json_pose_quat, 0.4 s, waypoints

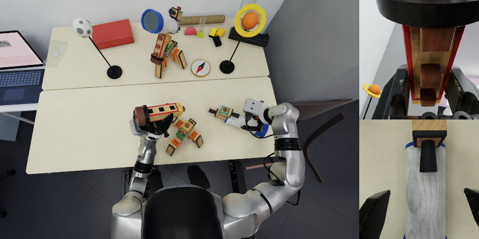R 301 -279 85, 18 38 -91, 91 -42 0, 79. L 282 26 276, 34 -49 80, -93 -31 20, 31. Camera 138 0 703, 27 -1 -96, -5 -100 0
{"right": {"position": [0.301, -0.279, 0.085], "rotation": [0.115, -0.823, -0.526, -0.182], "gripper": 0.079}, "left": {"position": [0.282, 0.026, 0.276], "rotation": [0.581, 0.300, -0.096, 0.750], "gripper": 0.031}}

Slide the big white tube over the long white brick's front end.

{"right": {"position": [0.302, -0.281, 0.083], "rotation": [0.115, -0.827, -0.519, -0.185]}, "left": {"position": [0.283, 0.026, 0.275], "rotation": [0.580, 0.303, -0.100, 0.749], "gripper": 0.019}}
